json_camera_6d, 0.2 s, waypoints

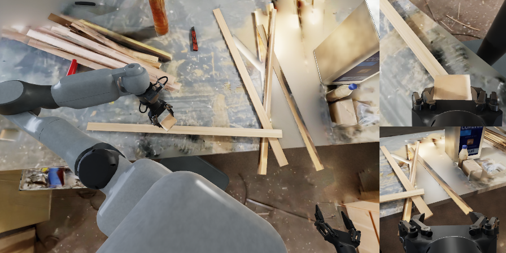R 501 298 673, 20 -60 77, 97 23 -7, 89. L -103 -22 877, 32 50 81, -65 73 -19, 72. Camera 972, 0 -25 -97
{"right": {"position": [0.501, 0.298, 0.673], "rotation": [0.140, -0.761, -0.633, 0.970, 0.233, -0.066], "gripper": 0.089}, "left": {"position": [-0.103, -0.022, 0.877], "rotation": [0.685, 0.464, -0.562, -0.653, 0.733, -0.190], "gripper": 0.072}}

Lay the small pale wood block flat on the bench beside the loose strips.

{"right": {"position": [0.501, 0.298, 0.673], "rotation": [0.140, -0.761, -0.633, 0.970, 0.233, -0.066], "gripper": 0.089}, "left": {"position": [-0.073, -0.020, 0.886], "rotation": [0.618, 0.518, -0.591, -0.725, 0.666, -0.175], "gripper": 0.031}}
